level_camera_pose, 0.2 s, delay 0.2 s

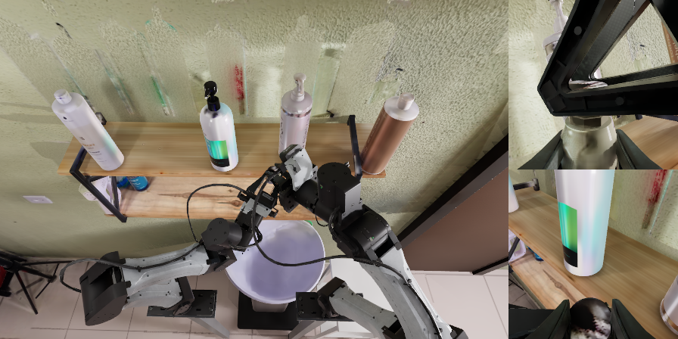R 36 555 362, -64 29 71, 73 -5 68, 27. L 34 598 377, 49 -38 78, 87 23 -43, 32. Camera 990, -2 83 55, 100 2 0
R509639340436529571573495568027 L509649344549462578587523457032

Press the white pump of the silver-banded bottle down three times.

R509638341437528572574495567021 L509649344549461578587523457025
